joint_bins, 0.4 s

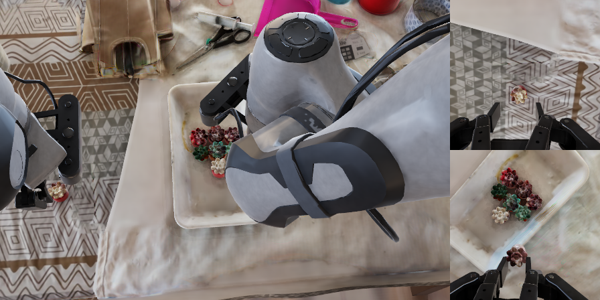R joints 14 -5 17 -162 2 157 -16, 322 -113 84, 2 -1 -100, 70 -72 2, 29. L joints 29 -8 -44 -168 -17 162 89, 324 243 62, -1 0 -100, -100 -3 1, 54. Camera 17 -6 849, 40 -5 -92, -8 -100 2

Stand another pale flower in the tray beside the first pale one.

127 138 130 132 122 134 130 51 128 128 128 128 128 128 128 156
